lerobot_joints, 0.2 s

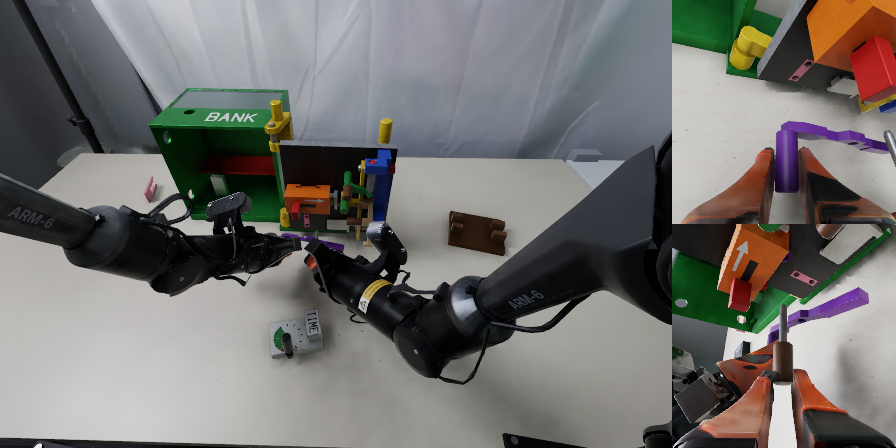R joints 54 111 -32 17 -54 65, 294 18 96, 73 59 -34, -1 -48 -88, 13. L joints -22 105 -36 15 -24 -48, 348 88 63, 63 -43 -65, -16 -89 43, 13. Camera -14 -12 481, 72 0 -70, 0 -100 0
{"right_j1.pos": 53.5, "right_j2.pos": 111.4, "right_j3.pos": -31.8, "right_j4.pos": 16.8, "right_j5.pos": -53.9, "right_j6.pos": 65.4, "right_grip.pos": 13, "left_j1.pos": -22.4, "left_j2.pos": 105.4, "left_j3.pos": -35.7, "left_j4.pos": 15.1, "left_j5.pos": -24.2, "left_j6.pos": -47.5, "left_grip.pos": 13}

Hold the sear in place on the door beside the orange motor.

{"right_j1.pos": 53.5, "right_j2.pos": 111.4, "right_j3.pos": -31.8, "right_j4.pos": 16.8, "right_j5.pos": -53.9, "right_j6.pos": 65.4, "right_grip.pos": 0, "left_j1.pos": -22.7, "left_j2.pos": 107.1, "left_j3.pos": -34.8, "left_j4.pos": 13.1, "left_j5.pos": -32.5, "left_j6.pos": -55.5, "left_grip.pos": 0}
